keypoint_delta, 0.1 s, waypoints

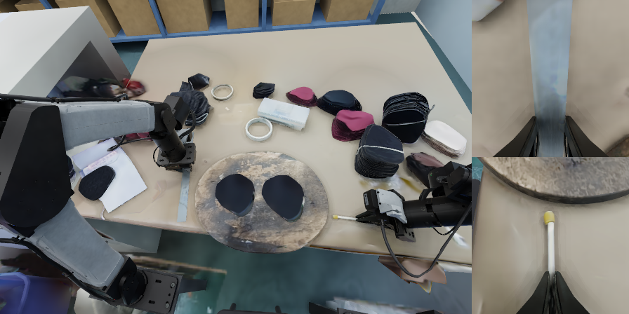R 272 542 138, -66 74 12, 16 -2 99, 5. L -207 543 306, 0 100 1, 100 0 4, 24. Camera 556, -7 85 53, 100 9 0

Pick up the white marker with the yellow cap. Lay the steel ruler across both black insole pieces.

R498495501505506499503506489 L499480501496500498508500498
